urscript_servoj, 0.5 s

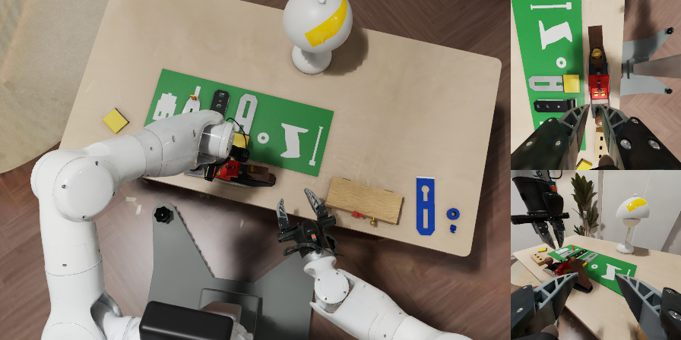R joints -5 -12 -51 -130 57 -25 -33, 371 -141 151, 82 48 -31, 50 -86 0, 66. L joints -30 -79 54 -90 -74 31 -37, 439 66 138, 4 -1 -100, -100 6 -4, 15. Camera 163 -93 1413, 20 5 -98, 20 -98 -1
servoj([-0.0957, -0.2013, -0.8953, -2.2679, 0.9912, -0.4378, -0.5739]) # right
rq_move(55) # right
servoj([-0.5270, -1.3846, 0.9438, -1.5647, -1.2924, 0.5481, -0.6477]) # left
rq_move(210) # left

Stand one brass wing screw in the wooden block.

rq_move(51) # right
servoj([-0.5340, -1.3944, 0.9933, -1.6103, -1.0210, 0.2902, -0.7195]) # left
